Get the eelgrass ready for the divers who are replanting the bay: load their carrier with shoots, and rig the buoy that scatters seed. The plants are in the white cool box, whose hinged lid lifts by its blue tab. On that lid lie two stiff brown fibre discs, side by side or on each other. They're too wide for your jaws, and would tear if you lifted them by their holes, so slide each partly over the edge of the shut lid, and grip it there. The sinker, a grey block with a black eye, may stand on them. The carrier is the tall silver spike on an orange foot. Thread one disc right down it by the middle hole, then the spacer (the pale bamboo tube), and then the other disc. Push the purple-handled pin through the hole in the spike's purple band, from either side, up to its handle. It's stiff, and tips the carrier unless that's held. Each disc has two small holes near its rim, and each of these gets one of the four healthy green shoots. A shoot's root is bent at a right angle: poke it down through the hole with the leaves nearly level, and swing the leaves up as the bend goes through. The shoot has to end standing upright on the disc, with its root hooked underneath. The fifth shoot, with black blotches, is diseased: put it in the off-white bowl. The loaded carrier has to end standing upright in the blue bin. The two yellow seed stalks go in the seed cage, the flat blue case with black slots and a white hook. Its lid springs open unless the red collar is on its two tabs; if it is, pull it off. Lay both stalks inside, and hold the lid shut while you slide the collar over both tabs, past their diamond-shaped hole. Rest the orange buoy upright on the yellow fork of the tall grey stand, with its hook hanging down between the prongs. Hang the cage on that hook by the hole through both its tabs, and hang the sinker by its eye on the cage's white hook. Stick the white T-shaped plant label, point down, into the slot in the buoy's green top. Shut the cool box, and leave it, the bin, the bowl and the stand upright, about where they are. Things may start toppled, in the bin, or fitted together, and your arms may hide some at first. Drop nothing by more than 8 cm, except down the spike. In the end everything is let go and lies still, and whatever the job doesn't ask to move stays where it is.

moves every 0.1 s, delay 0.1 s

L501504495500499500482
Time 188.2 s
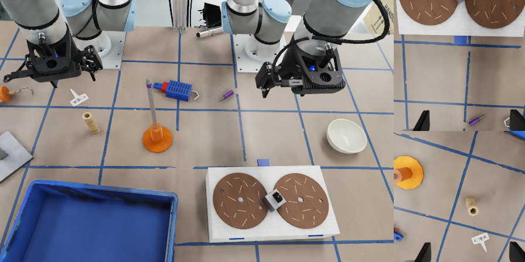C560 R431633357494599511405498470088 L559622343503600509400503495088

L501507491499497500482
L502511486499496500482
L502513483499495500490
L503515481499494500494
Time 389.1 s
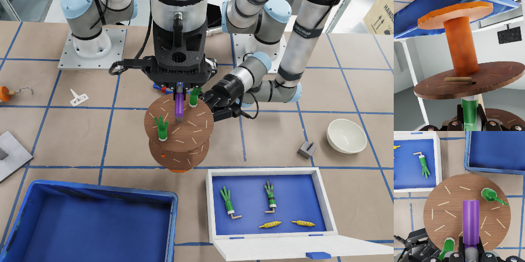C560 R498605329500600500400500500015 L506645337432498427572479433018

L503500497507500507490
L503500497507500507490
L503500497507500507490
L503500497507500508490
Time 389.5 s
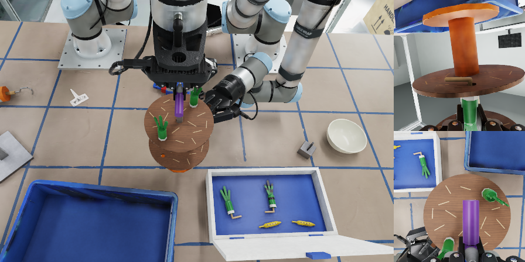C560 R498605329500600500400500500015 L507645337432498427573488432018

L503500497508500508490
L503500497506500507490
L502500498505500505490
L501500498503500503490
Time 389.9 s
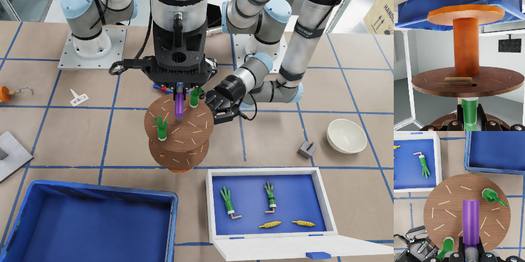C560 R498605329500600500400500500015 L507645336432498427573497432018

hold
hold
hold
hold
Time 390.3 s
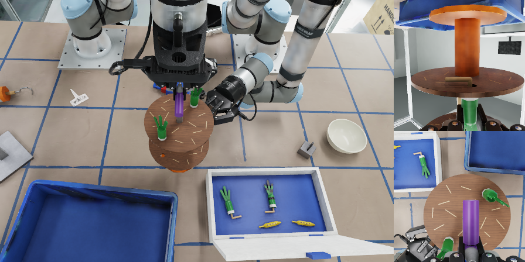C560 R498605329500600500400500500015 L507645336432498427573500432018

L501499499500500500514
L501499500500500500512
L501499500500500500512
L501500500500500500512
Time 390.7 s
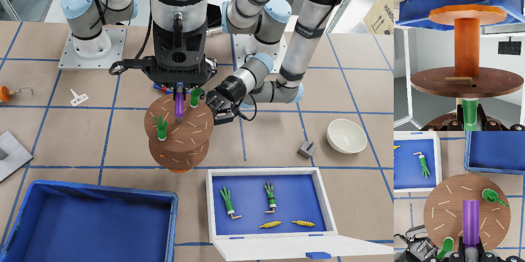C560 R498605329500600500400500500015 L507645336432498427573500432019

L500500500500500500509
hold
hold
hold
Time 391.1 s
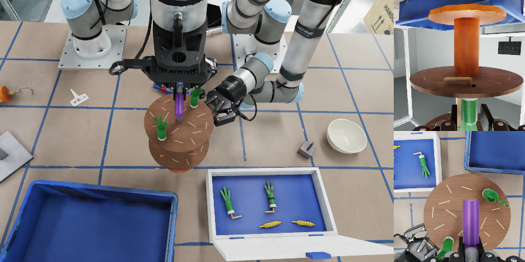C560 R498605329500600500400500500015 L508645336432498427573500432030

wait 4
L504500505
L508500509
L508500509
L511500512
L512500513499500499500
L511500511
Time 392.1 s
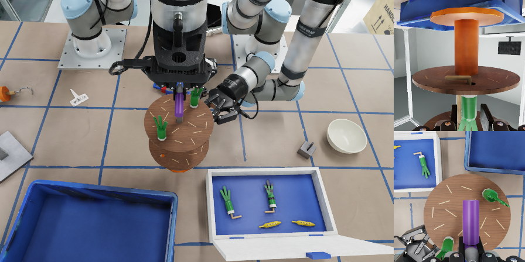C560 R498605329500600500400500500015 L509645338432498427573500432030

L511498512499502493500
L510497511498503488500
L508497509498503488500
L508495509498504482500
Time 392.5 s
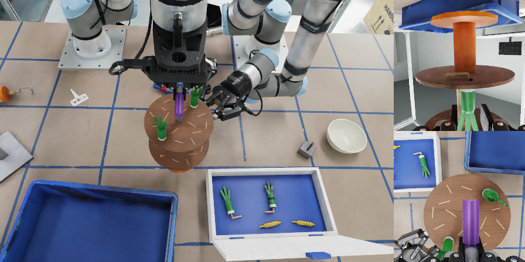C560 R498605329500600500400500500015 L512645341431501427572496431030

L507494508497504478500
L508493509496505473500
L508493509496506470500
L508493510495506468500
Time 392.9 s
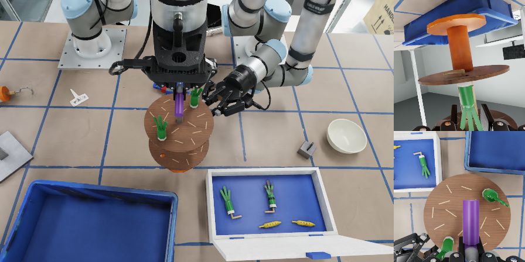C560 R498605329500600500400500500015 L514643342430511430568482429030

L508493510495507467500
L508493511495507466500
L509493510496507466500
L509493511496507466500
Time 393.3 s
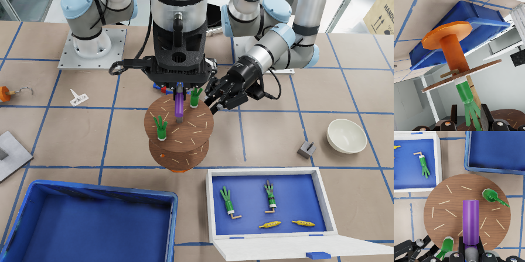C560 R498605329500600500400500500015 L515641344431527432557461427030

L508493511496507466500
L506494509497506474500
L504496507498504482500
L503497504499502490500
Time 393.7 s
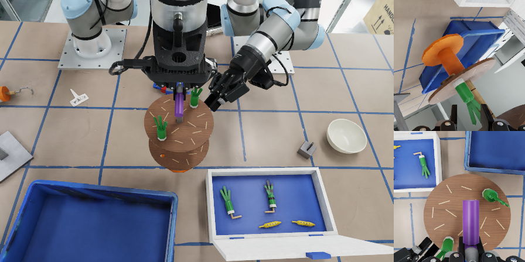C560 R498605329500600500400500500015 L517639346437542435540446426030

L501499502499501495500
hold
hold
hold
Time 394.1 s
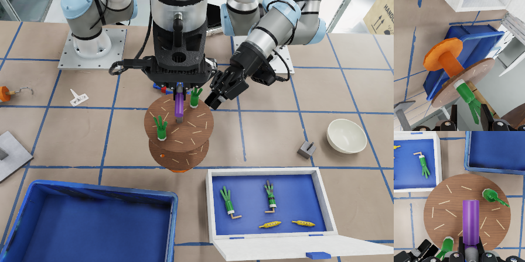C560 R498605329500600500400500500015 L518639347439545435536443426030

hold
L501500498
L502502493500501497500
L505506484500502494500
L508511473500503489500
L510516462501505484500
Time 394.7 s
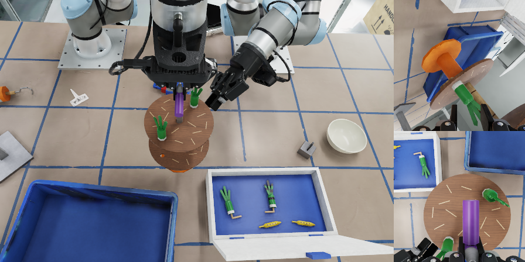C560 R498605329500600500400500500015 L518639345440546435534441426030

L513521452501507479500
L515525444501510475500
L516530438502513471500
L517535435502516468500
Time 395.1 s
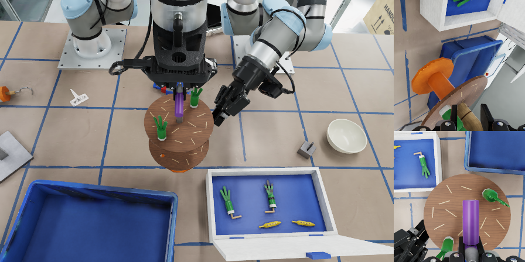C560 R498605329500600500400500500015 L521644335445556438520437425030

L518539434503520466500
L518542435504523464500
L518544438506527462500
L518544443507531462500
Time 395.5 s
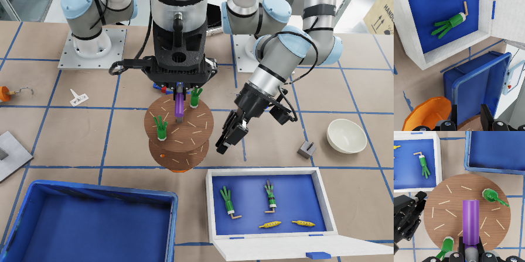C560 R498605329500600500400500500015 L525652319454571447491437423030

L517544448509534462500
L516543454510537463500
L516541461512539465500
L515539467513541467500
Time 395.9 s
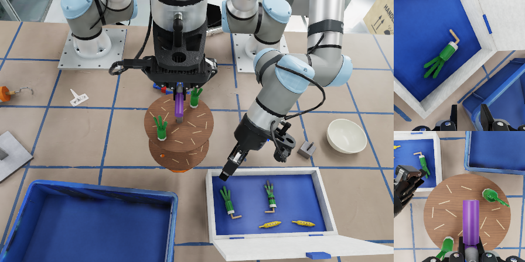C560 R498605329500600500400500500015 L528663305467587462452450428030

L514535473514541469500
L513532479514541472500
L512527484514539476500
L511523488514537479500
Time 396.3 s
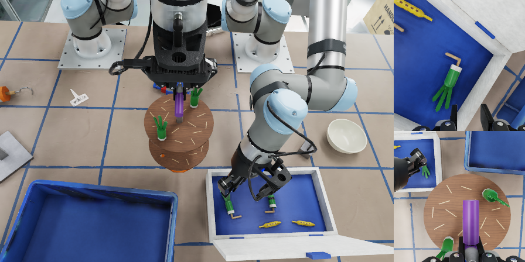C560 R498605329500600500400500500015 L532671298482596481420474446030

L510519491513533482500
L508515494512529486500
L507512496510523489500
L505509498508517492500
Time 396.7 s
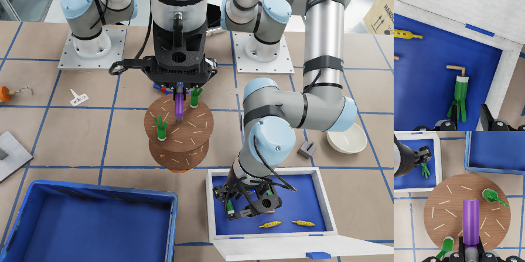C560 R498605329500600500400500500015 L534676295494600494405493469030

L503506499506511495500
L502504500504506497500
L501503501502503499500
L501502501
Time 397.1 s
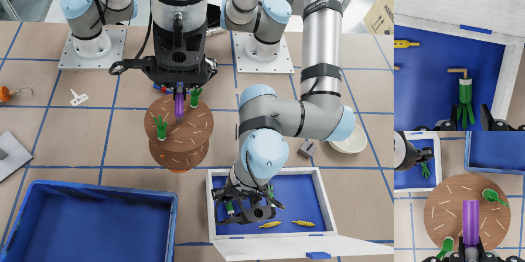C560 R498605329500600500400500500015 L535678295499600500402499480030

hold
hold
hold
R500500499500509500490 L500507501
R500500499500517500490 L500512500
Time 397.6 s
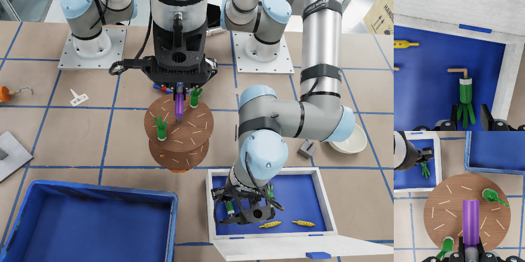C560 R498605329500600500400500500015 L535678295499600500402499481030

R500500499500524500490 L500516500
R500500499500529500490 L501520500
R500500499500532500490 L501521500
R500500499500533500490 L501522500
